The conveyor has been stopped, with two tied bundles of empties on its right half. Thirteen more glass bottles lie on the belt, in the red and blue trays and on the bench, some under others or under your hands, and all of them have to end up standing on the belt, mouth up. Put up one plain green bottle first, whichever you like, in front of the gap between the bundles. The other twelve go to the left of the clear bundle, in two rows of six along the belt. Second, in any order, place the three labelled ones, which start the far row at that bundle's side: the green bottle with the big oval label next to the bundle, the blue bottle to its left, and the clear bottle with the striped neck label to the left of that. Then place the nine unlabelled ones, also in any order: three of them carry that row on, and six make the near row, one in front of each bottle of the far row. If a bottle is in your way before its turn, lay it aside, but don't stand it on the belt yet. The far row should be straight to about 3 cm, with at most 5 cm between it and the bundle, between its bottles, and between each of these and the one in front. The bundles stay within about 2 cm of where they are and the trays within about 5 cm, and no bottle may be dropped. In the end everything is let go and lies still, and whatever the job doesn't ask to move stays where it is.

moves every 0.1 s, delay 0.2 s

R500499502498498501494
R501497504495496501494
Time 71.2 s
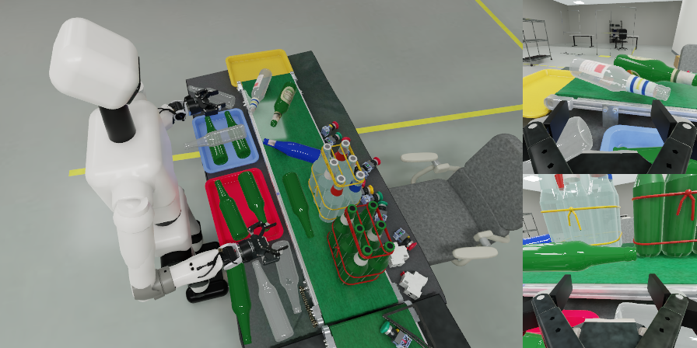C557 R526779367591503542541511409088e417765322 L466772530591504541459502591089e375764458

R502492510490492502495
R503489515485488503500
R504483520479484504500
R505481522474481505500
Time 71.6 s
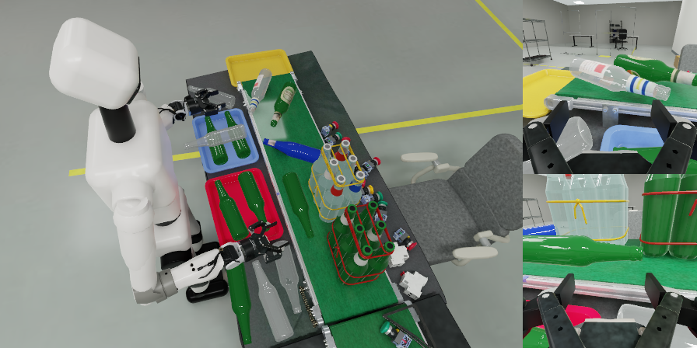C557 R527779369588510546546505411083e419764319 L466772530591504541459502591089e375764458

R505476524471480504500
R505475525470480504500
R505474526470480503500
R506473525469481502500
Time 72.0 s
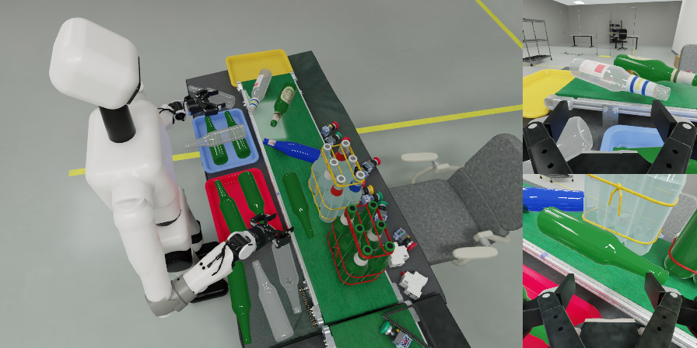C557 R528774377572538558567482428083e434760311 L466772530591504541459502591089e375764458

R505474525468481501500
R505475526468481500500
R507480525468483499500
R507483525469483499500
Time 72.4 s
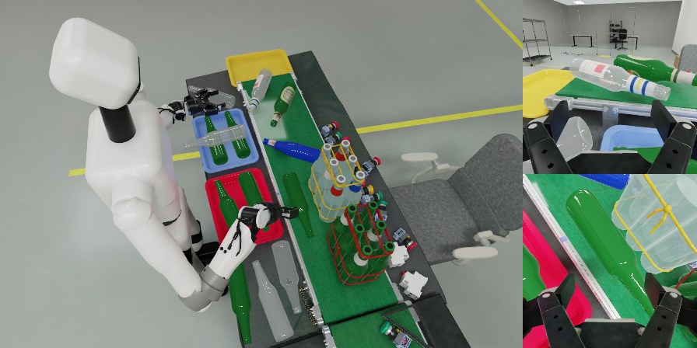C557 R528766388550572547586460469083e462750315 L466772530591504541459502591089e375764458

R508492523472485500500e549458531
R510499520475487500500e540458529
R512506512480492499500
R511511512487494499500
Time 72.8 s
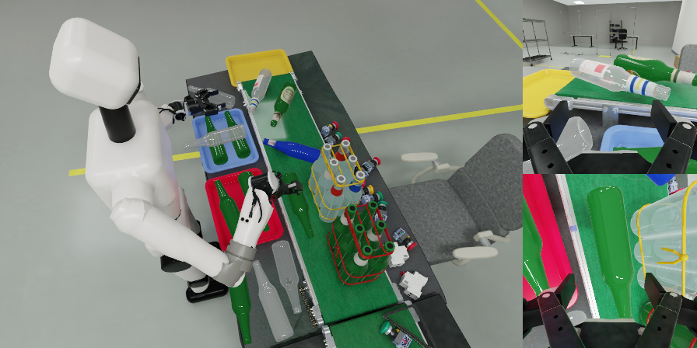C557 R530762396541587526590457504083e481738327 L466772530591504541459502591089e375764458

R507512507493497500500e510485509
R505508504497498500500e510483501
R505502499
R502501499
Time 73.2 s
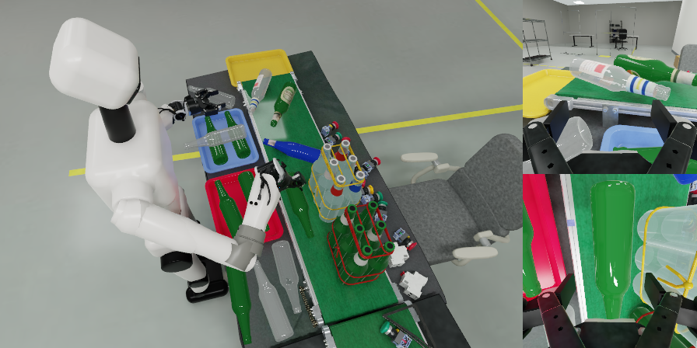C557 R534767401539591511589460521083e489730335 L466772530591504541459502591089e375764458

hold
hold
R503506501
R506512501
R508521502
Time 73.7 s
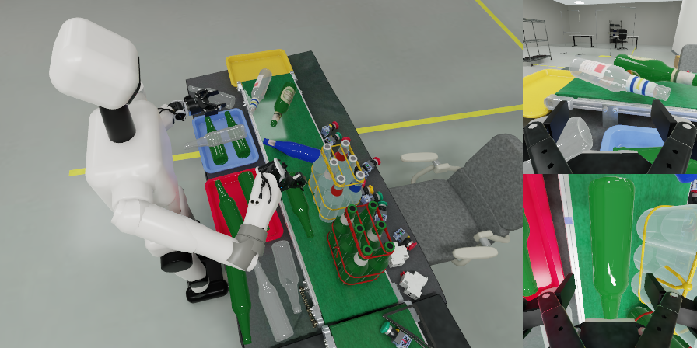C557 R535767400539591510589459522083e490728334 L466772530591504541459502591089e375764458

R509528503e504493504
R509529503e506490505
R512523500
R509517501
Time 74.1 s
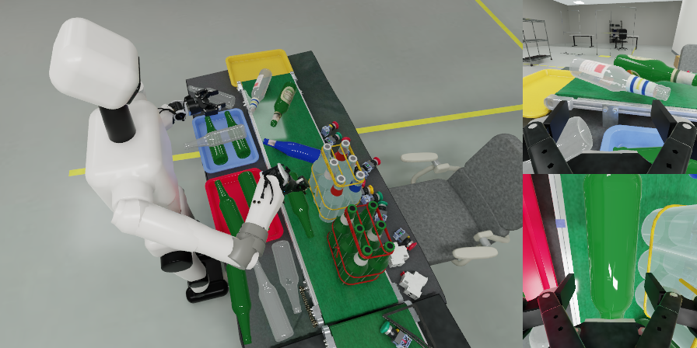C557 R538775402539591511589459521083e490728336 L466772530591504541459502591089e375764458

R504514503
R501508502500500500460e503495503
R499503501500500500460e503494501
R501498499499500500460
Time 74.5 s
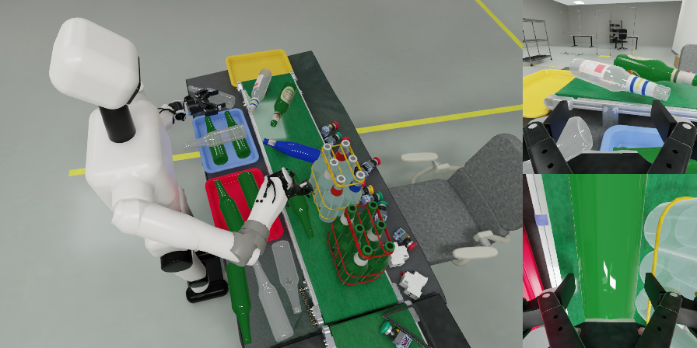C557 R542783402540591510589459521077e491727338 L466772530591504541459502591089e375764458

R500500500499500500460
R500500500500500500460
R500499501500500500460
hold
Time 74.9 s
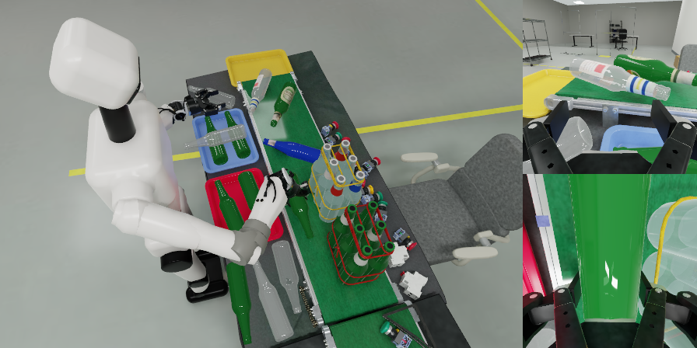C557 R542783402540591509589459521064e492726338 L466772530591504541459502591089e375764458

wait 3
R499494500500499499490
R498489500
R494478499504502501490
R491470497509505503490
R490466494518510509490e500488469
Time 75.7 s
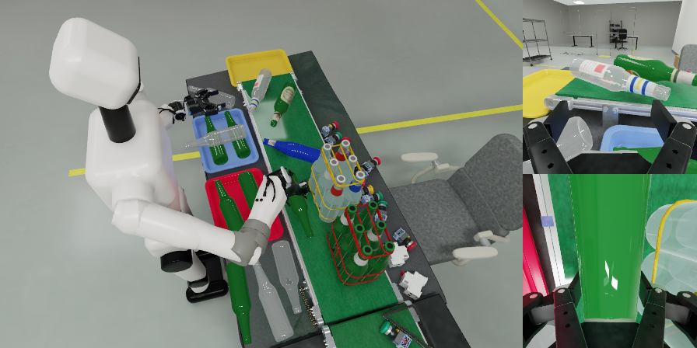C557 R540781402539591510589459521064e492725336 L466772530591504541459502591089e375764458

R489467492525514515490e496491463
R493469489527517517490
R493474490529517519490
R493480489529517520490
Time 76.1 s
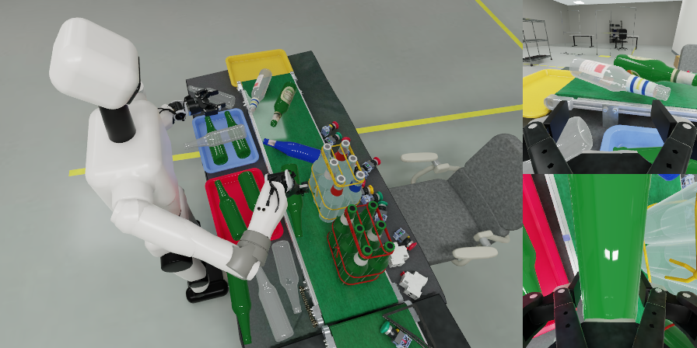C557 R535768401527591531596472497064e491722325 L466772530591504541459502591089e375764458

R494482488528517521490
R494485488528517521490
R494487489529517520490
R494490488529517521490
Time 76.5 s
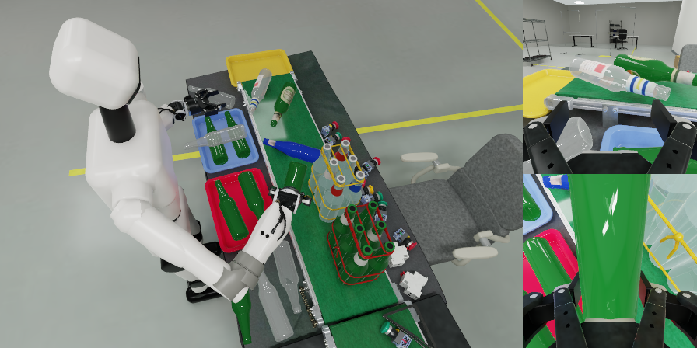C557 R532759397513577562595509469064e484725313 L466772530591504541459502591089e375764458

R495491487528517521490
R496492487528517521490
R496493487528517521490
R497495487528517522490
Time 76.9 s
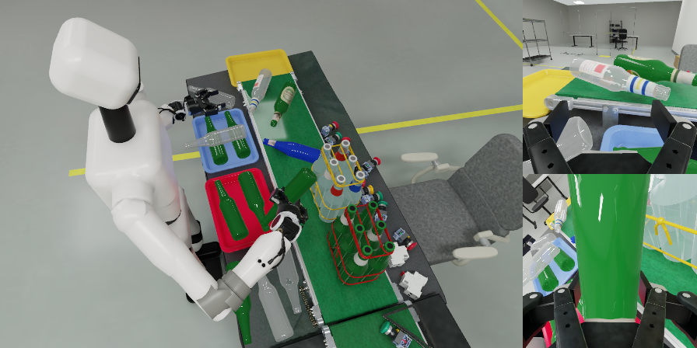C557 R530753393513548587576551461064e474731304 L466772530591504541459502591089e375764458

R497495488527517523490e467525494
R498497488527517523490e467527499
R499497489528516523490
R501499489527516523490
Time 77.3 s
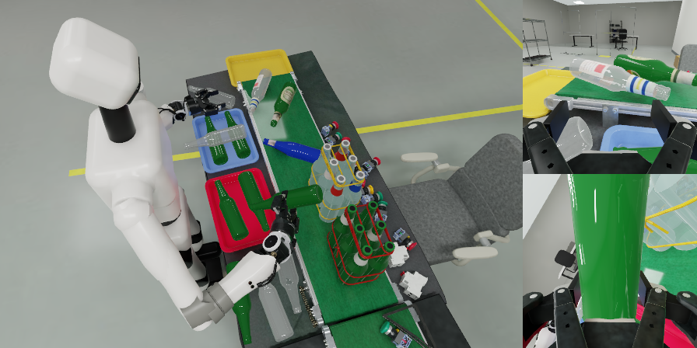C557 R530750389526516595546585473064e462740300 L466772530591504541459502591089e375764458

R502498490527516523490
R503499491528516524490
R505500490528515524490
R507501490528514524490
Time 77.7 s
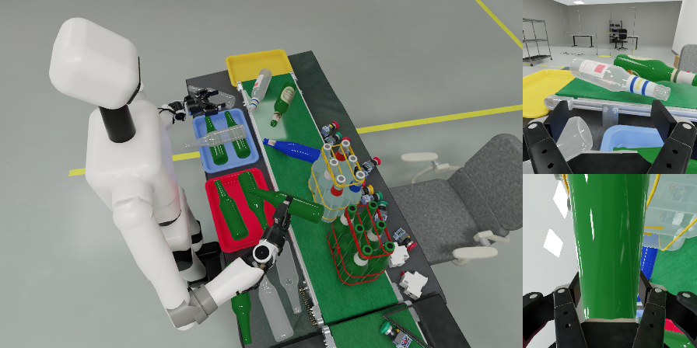C557 R531748384548491587511599505064e450749302 L466772530591504541459502591089e375764458

R509500490527514524490
R509500491526513522490
R510500492524512520490e482518527
R509501493519509516490
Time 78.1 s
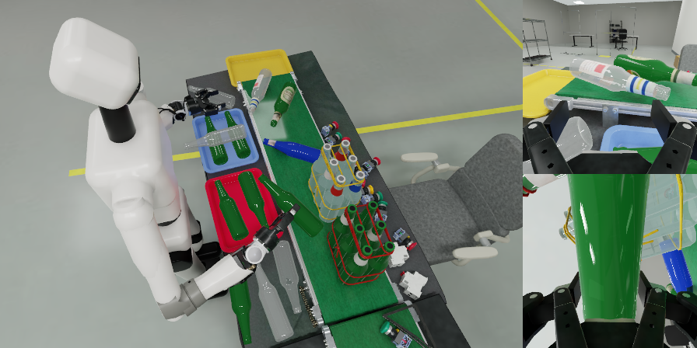C557 R535749380570480568483588544064e441757309 L466772530591504541459502591089e375764458

R507499495516507512490
R506499496511504508490
R503499498507502504490
R502498498503502502490
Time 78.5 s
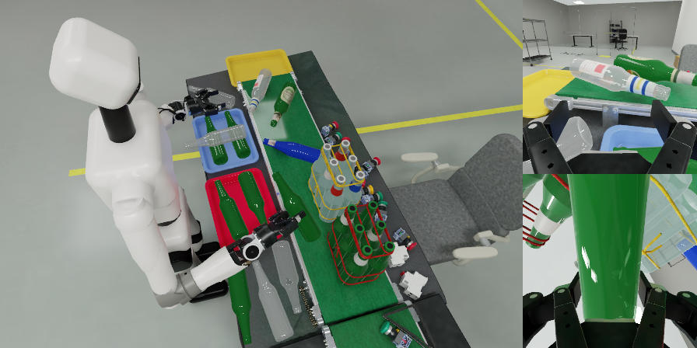C557 R539750377582481553472569567064e437762317 L466772530591504541459502591089e375764458

hold
R499497500
R499498500
R499498499
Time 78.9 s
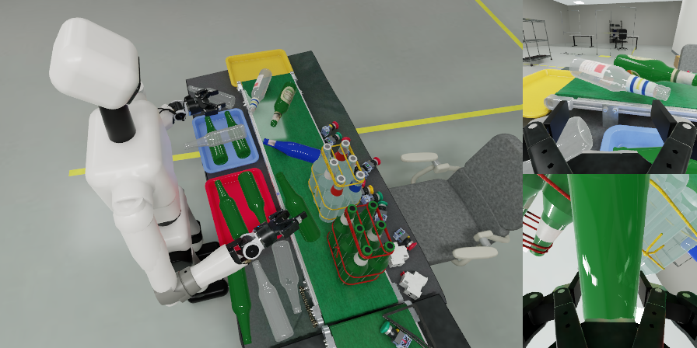C557 R540750377584482551471565570064e436763319 L466772530591504541459502591089e375764458

R500498499
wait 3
R502500499503501502490
R504500498505502504490
R508502497511504508490
R512502496516506512490
R518505494521508517490
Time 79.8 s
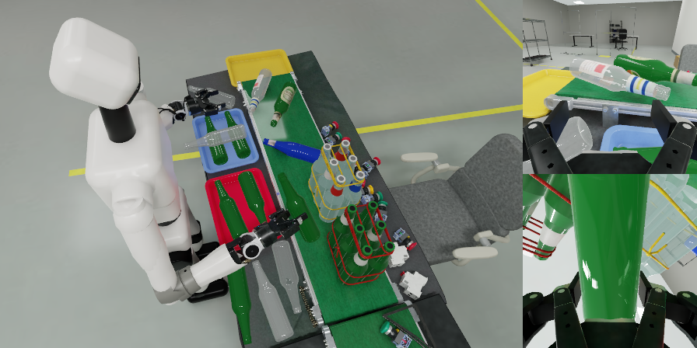C557 R540750376585482549471561573064e436763320 L466772530591504541459502591089e375764458

R521507492525509520490
R520510493525509518490
R518513494523508516490
R513517497516505512490
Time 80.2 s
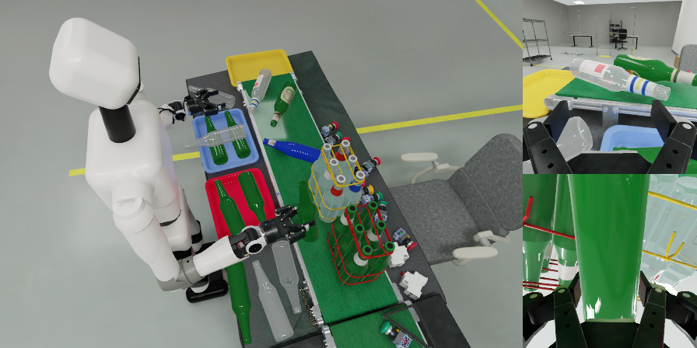C557 R548752373594492533470524592064e437766330 L466772530591504541459502591089e375764458

R509519498510503508490
R504517500504501504490
R501512501
R500506502
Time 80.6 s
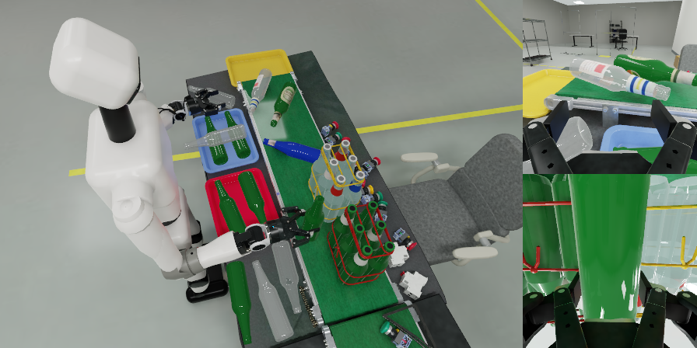C557 R552758371597500525475501597064e438767338 L466772530591504541459502591089e375764458

R499503502e501499495
R499503502e501499495
R499503502
R500503502
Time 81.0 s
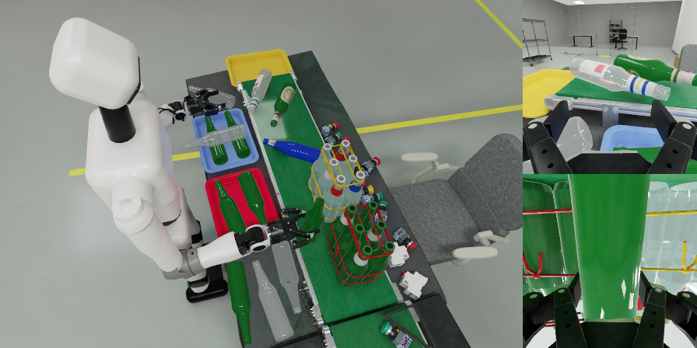C557 R553760371597500524476499597064e438767338 L466772530591504541459502591089e375764458

R500503502
R500503501
R499503501
R499502501
R500502501
R500502501
R500502501
R499502501500500500517 L503499500498502501500
R499502501500500500517 L506497501496504501500
R500501500500500500515 L515492502491507503500e494494530
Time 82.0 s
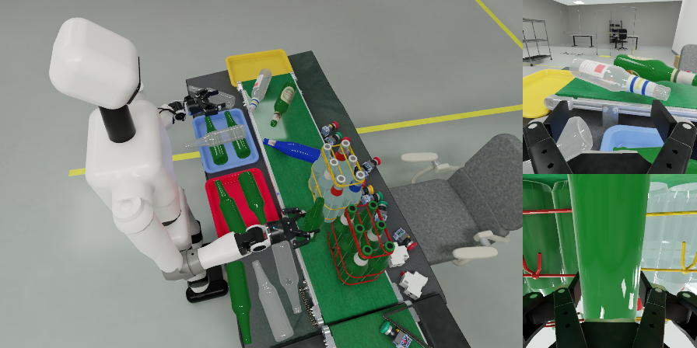C557 R553760371597500525475500597064e438767337 L466772530591504541459502591089e375764458

R500498499 L522490503486510505500e496491542
R494498497 L530486502482514510500
R489497495e491500489 L535482504479514512500
R474495491e478501484 L542477504477511515500
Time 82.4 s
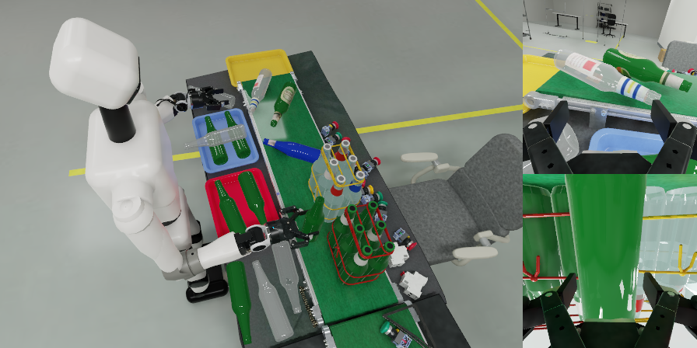C557 R552761372597500525475500597080e438767337 L471771531594514531468514594089e374762468

R462493489 L545478504475507519500
R456490481500498501509 L550475502476502522500
R455486473499497501509 L552474502477498525500
R464481464499494499506 L555475499480491526500
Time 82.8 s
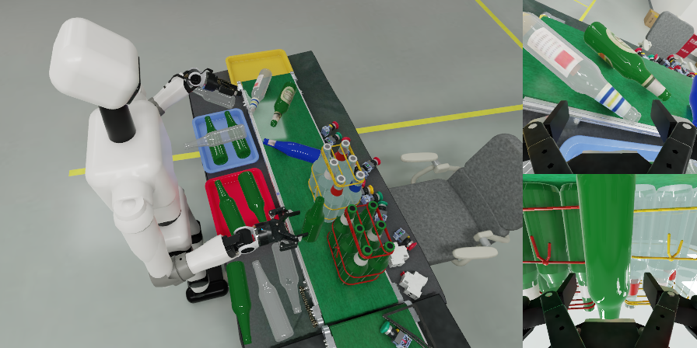C557 R541758368597500526474499597081e428767331 L488765532587548504472544585089e390755492

R473481460499492500500 L556477499484486526500
R485482461498493499500 L556486496491481523500
R490485469498493500500 L554492497497478520500
R495490479499495500500 L546504492501480514500e558470490
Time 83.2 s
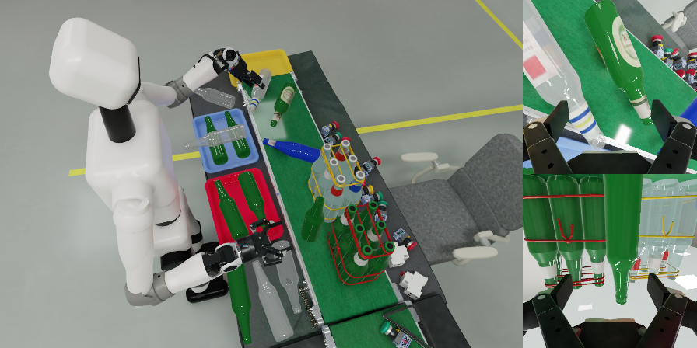C557 R528751355594500535465499594088e416763316 L508759532561579499439547564089e420742506

R497493486e497494489 L538509491504481510500e547479482
R499497493 L524517494504484508500
R500499497 L520516491503489504500
L511513495502493502500
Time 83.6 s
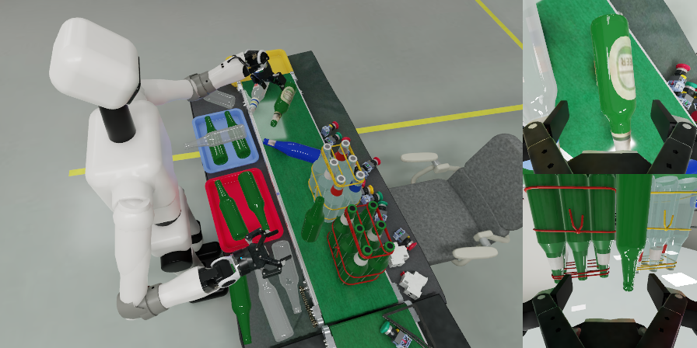C557 R525747347591500541459500591088e414758307 L524763530541589517415532542089e442731502

L507509495501497501500
L503504499
L501501499e503502494
Le503502495
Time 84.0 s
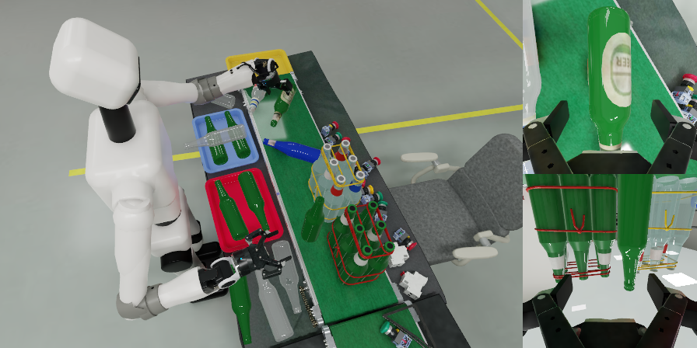C557 R525747347591500541459500591088e414758307 L528767528537590523410528535089e449731496

L501501497
L500502498
hold
hold
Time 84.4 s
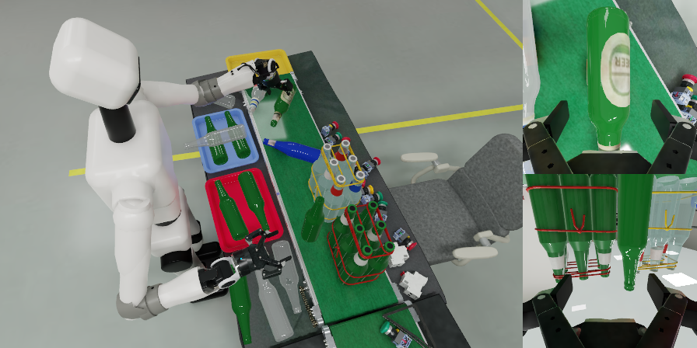C557 R525747347591500540460500591088e414758307 L529767528537590523410528535089e450731495

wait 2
L502506499
L504512499
L506522497
L507528496
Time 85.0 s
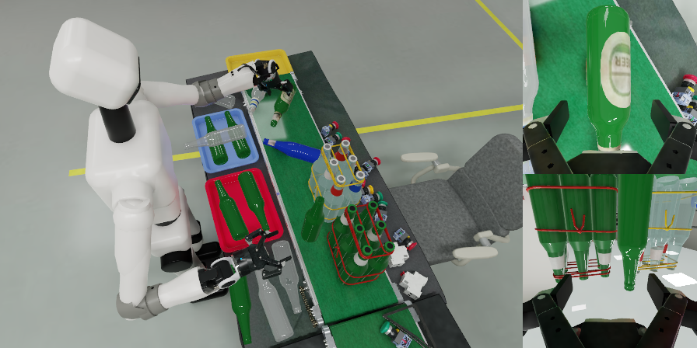C557 R525747347591500540460500591088e414758307 L529769528537590523410528535089e450732494

L507529495
L507527496e511501483
L506518497e510499486
L506512494
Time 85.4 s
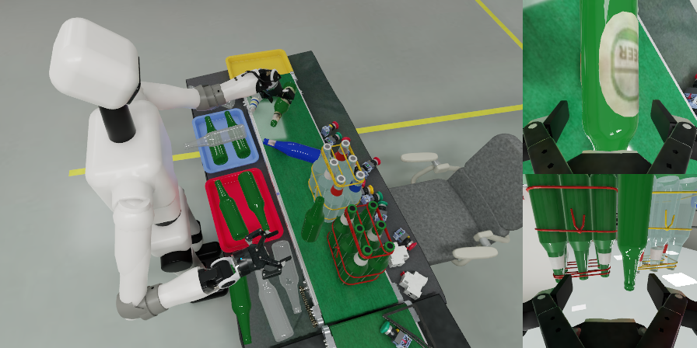C557 R525747347591500540460500591088e414758307 L531779528537590524410527535089e452733490

L503505498500500500460
L502501499500500500460
L501498500500500499460
L501498500500500499460
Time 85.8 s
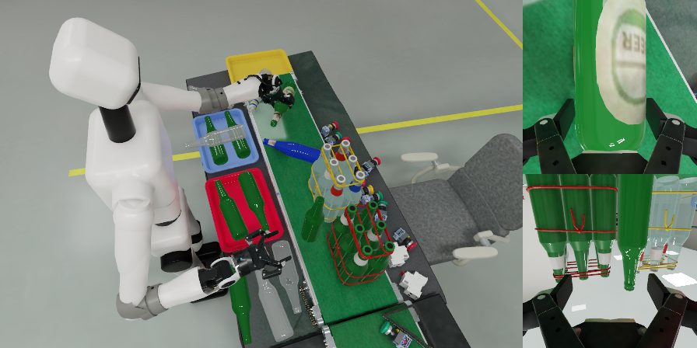C557 R525747347591500540460500591088e414758307 L533785526536590523410527535078e455733486

L501498501500500500460
L501498501500500500460
L501498501
hold
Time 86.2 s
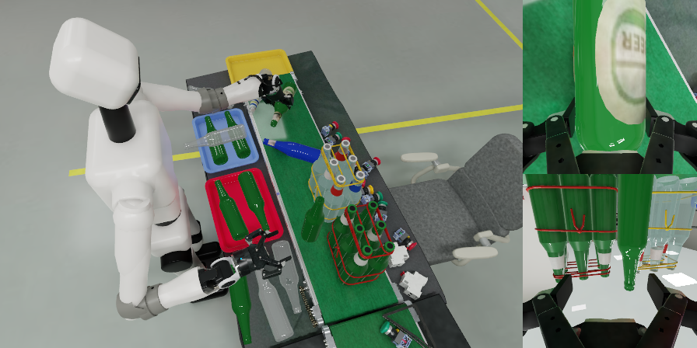C557 R525747347591500540460500591088e414758307 L533785526536590523410527535067e455733486

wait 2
L500493500499499500490
L500488500
L500476501505505496490
L500469500509511492490
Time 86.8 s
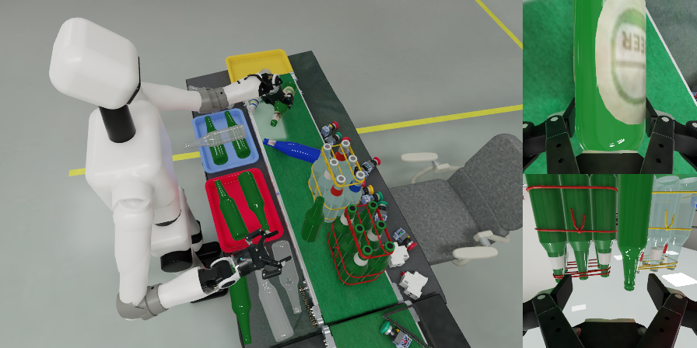C557 R525747347591500540460500591088e414758307 L533784526536591522410528534067e455732486

L495471496516517486490
L493473492522521482490
L490478485524522479490e448543494
L489479481524521477490e447538491
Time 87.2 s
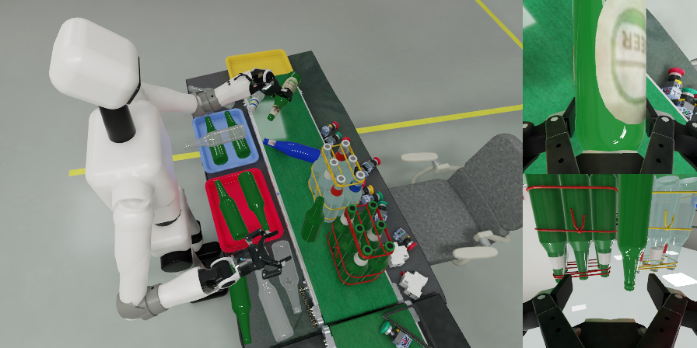C557 R525747347591500540460500591088e414758307 L533770525555578528424534555067e444742489

L486480477520521474490
L484480475518522473490
L480478475514522472490
L478477471509524472490
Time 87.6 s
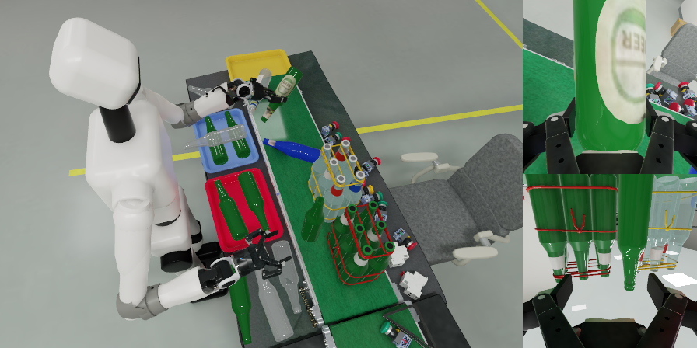C557 R525747347591500540460500591088e414758307 L531760517584547526456533583067e425755487

L475475470501526474490
L473474470496528476490
L472472471487528482490
L472472470480528488490
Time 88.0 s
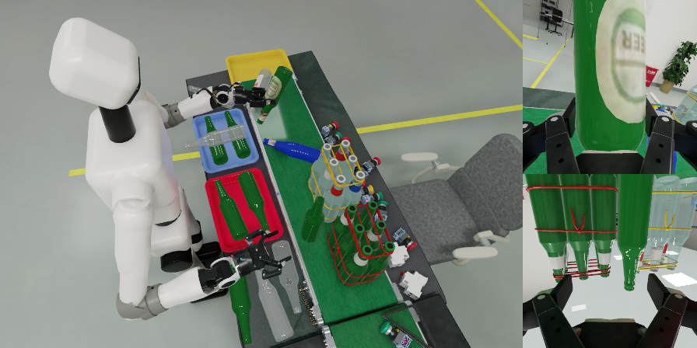C557 R525747347591500540460500591088e414758307 L523748504600505495503532595067e407759489

L476474473477526496490
L479480475476525503490
L481483476474523509490
L483484476473523513490
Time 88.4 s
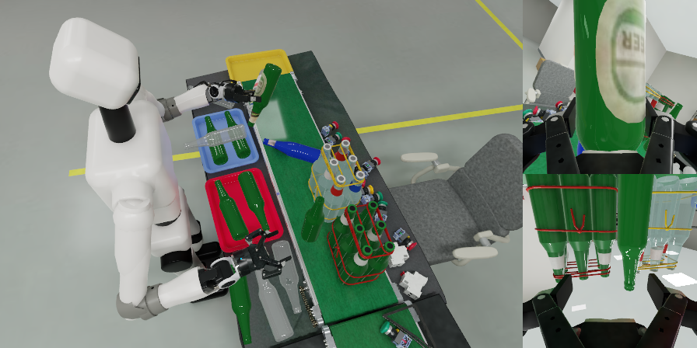C557 R525747347591500540460500591088e414758307 L512736491589479459546551573067e403756495

L486486476474522517490
L489487478474521520490
L492488478475519523490
L496489479476518525490
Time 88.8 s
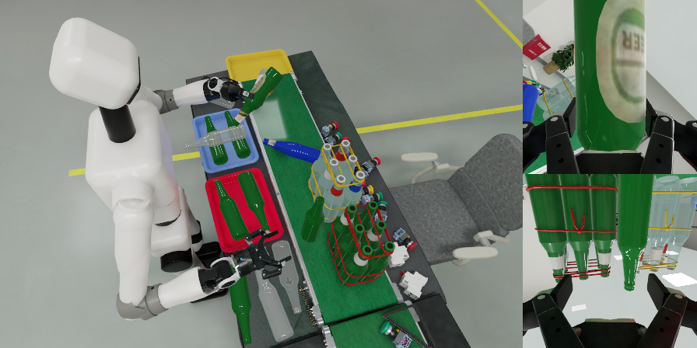C557 R525747347591500540460500591088e414758307 L504728481575474439549584523067e401750502

L499489479477517527490
L501490479478516529490
L504492479480514530490
L507493479482513531490
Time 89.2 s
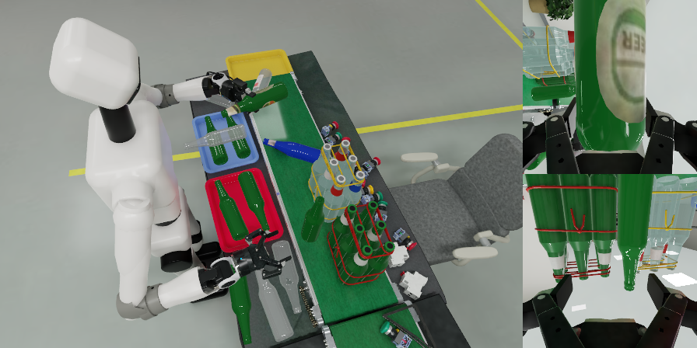C557 R525747347591500540460500591088e414758307 L503724472568478430511598481067e402746506

L510495478483513532490
L513496478483513533490
L519500476484511533490
L523502475484511533490
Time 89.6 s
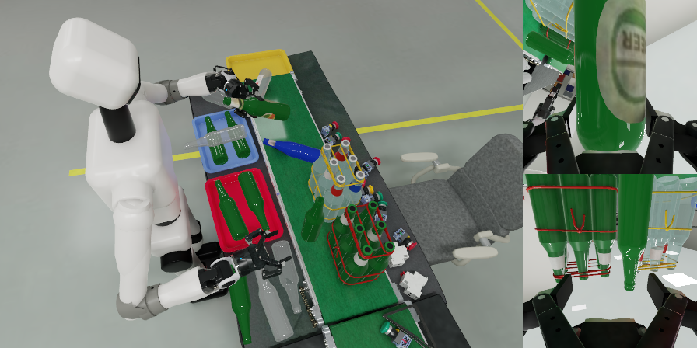C557 R525747347591500540460500591088e414758307 L506724463562491422459581459067e410743508

L528506473485508532490e540488497
L533509473487505531490e540482499
L538517473491502531490
L543520472492498530490
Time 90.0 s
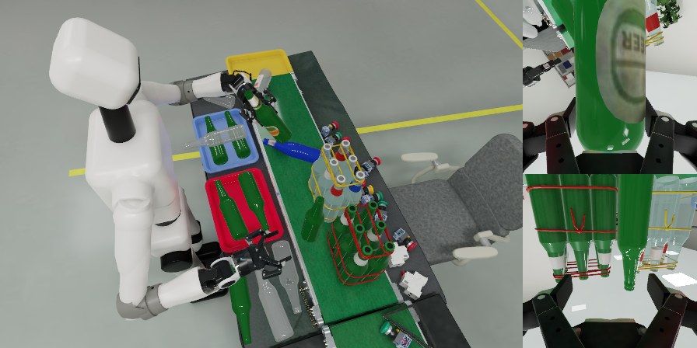C557 R525747347591500540460500591088e414758307 L514726454554500416425546452067e423742505

L540520474495494524490
L536519477498491518490e526493486
L529516483500491512490e518496488
L522514486501492508490
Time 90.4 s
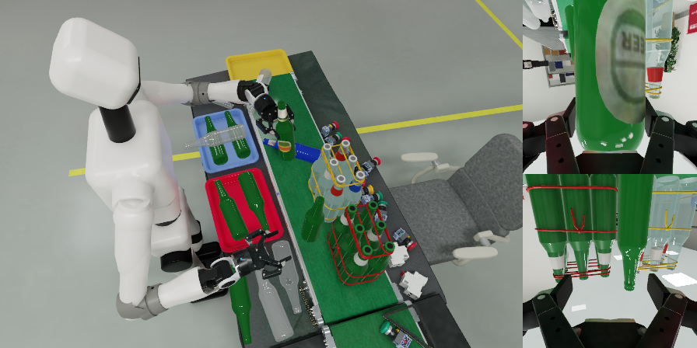C557 R525747347591500540460500591088e414758307 L532737444555517418417503444067e438737500

L515509491500494505490
L509506492500496503490
L505501497
L501498497
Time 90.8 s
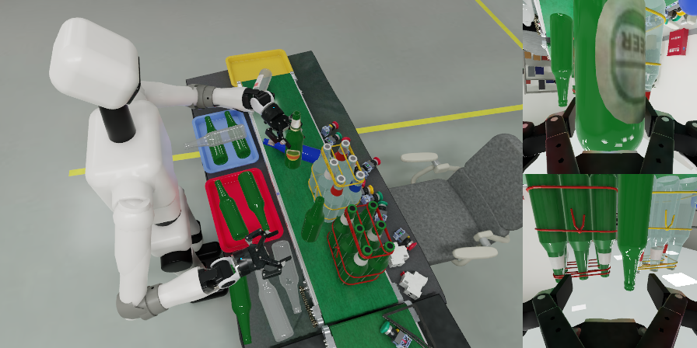C557 R525747347591500540460500591088e414758307 L540743440562525425424495435067e443737496

L500498498
L500498498
L500498498
L500498498
L500498498
L500498499
hold
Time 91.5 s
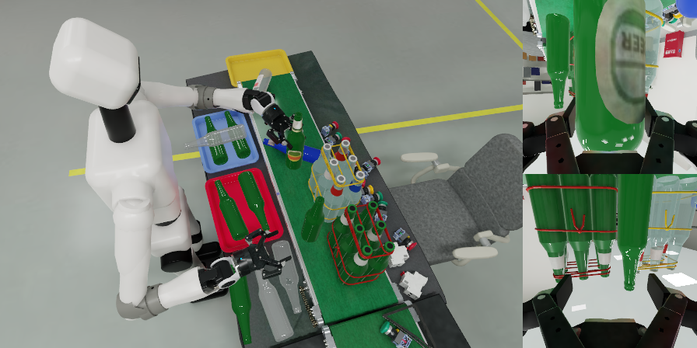C557 R525747347591500540460500591088e414758307 L541743439563525426425495434067e444737495

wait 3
L504502498501499501490
L507504497501497502490
L514509496503493503490
L519513495505490503490
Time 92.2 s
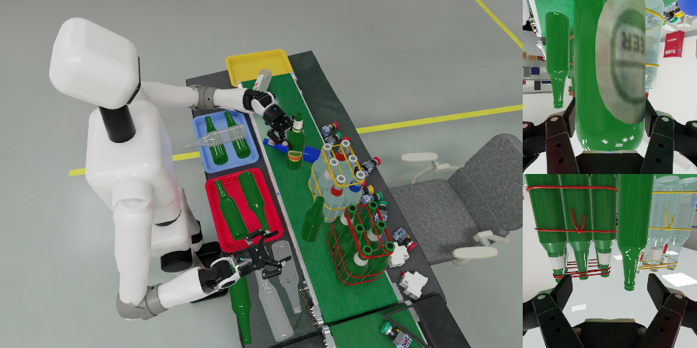C557 R525747347591500540460500591088e414758307 L542743438563526427425494434067e445738494

L520518493506488502490
L520523493507488501490
L514526494505491501490
L508525495503494500490
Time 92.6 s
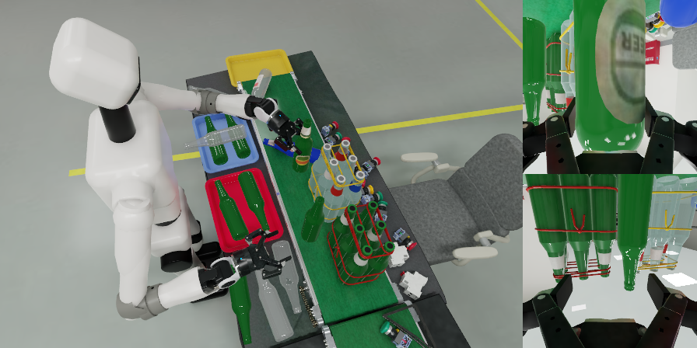C557 R525747347591500540460500591088e414758307 L550748437573532439437498423067e447739489

L503519498501497500490
L500514498
L499508500
L499505500
